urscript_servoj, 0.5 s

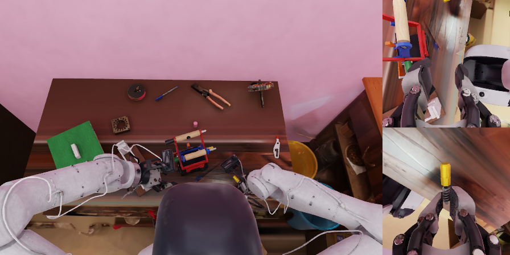R joints 20 -25 -26 -128 -2 25 63, 336 -207 76, 20 12 -97, 62 -78 3, 9. L joints 112 59 -103 -127 -4 -21 16, 331 64 210, 13 -75 -65, -99 -17 0, 34. Camera 78 14 1111, 45 -2 -90, -1 -100 1
servoj([0.3470, -0.4400, -0.4459, -2.2290, -0.0386, 0.4337, 1.1073]) # right
rq_move(235) # right
servoj([1.9545, 1.0285, -1.8052, -2.2163, -0.0713, -0.3731, 0.2808]) # left
rq_move(184) # left

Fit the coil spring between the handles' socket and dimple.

servoj([0.4015, -0.4221, -0.3402, -2.2410, -0.0976, 0.0888, 1.1663]) # right
rq_move(255) # right
servoj([1.9541, 1.0211, -1.7990, -2.2221, -0.0632, -0.3703, 0.2865]) # left
rq_move(182) # left
